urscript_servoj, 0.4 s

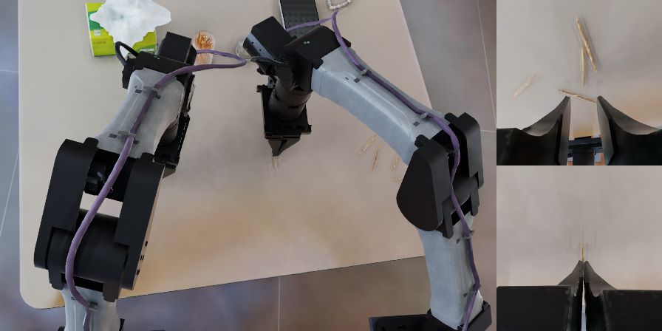R joints 34 136 117 -73 1 35, 342 -25 30, -2 -3 -100, 0 -100 3, 1. L joints -16 109 76 -57 0 0, 295 196 36, 0 1 -100, -28 -96 -1, 29. Camera 0 203 859, 34 -19 -92, -7 -98 18
servoj([0.5990, 2.3783, 2.0490, -1.2677, 0.0160, 0.6026]) # right
rq_move(253) # right
servoj([-0.2777, 1.9003, 1.3220, -0.9961, -0.0070, 0.0029]) # left
rq_move(171) # left

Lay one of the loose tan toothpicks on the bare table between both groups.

servoj([0.6018, 2.3799, 2.0692, -1.2686, 0.0066, 0.6082]) # right
rq_move(255) # right
servoj([-0.2777, 1.9003, 1.3144, -0.9881, -0.0060, 0.0029]) # left
rq_move(173) # left
